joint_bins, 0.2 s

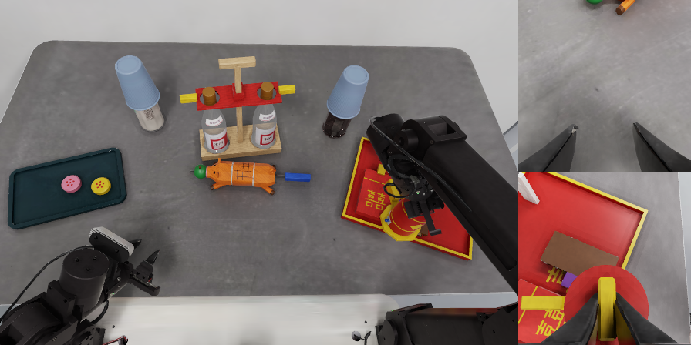R joints 11 82 68 -80 33 100, 237 -352 162, -1 -55 -83, -100 -5 4, 12. L joints -35 16 8 -33 -6 -3, 169 200 63, 65 -35 -68, -48 -88 0, 43. Camera -2 -12 747, 46 -3 -89, -1 -100 3

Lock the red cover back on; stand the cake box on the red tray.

84 142 139 128 125 132 0 128 128 128 128 128 128 122
